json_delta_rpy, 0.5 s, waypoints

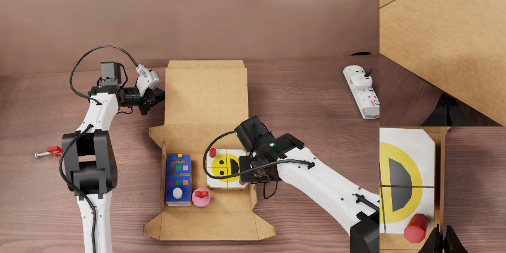R 305 -121 90, 21 -2 -98, -5 -100 1, 3. L 583 116 78, 27 -88 -40, -94 -33 8, 0. Camera 10 55 898, 49 -1 -87, -4 -100 -1

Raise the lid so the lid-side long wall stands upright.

{"right": {"position": {"x": 1.6, "y": 2.1, "z": 0.0}, "rotation": {"roll": 0.0, "pitch": 0.0, "yaw": 1.3}, "grip": 0.00}, "left": {"position": {"x": -73.1, "y": -5.2, "z": 83.2}, "rotation": {"roll": -3.1, "pitch": -5.6, "yaw": -10.1}}}
